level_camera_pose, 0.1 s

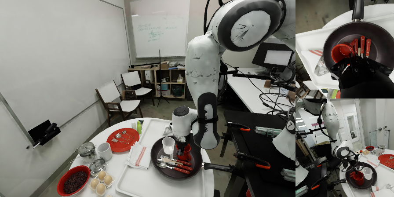R 156 635 518, 11 98 15, -46 18 -87, 8. Camera 712, -4 44 90, 100 8 0
R539659380511598515454518413008

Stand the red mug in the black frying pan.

R539659381509599514452517414000
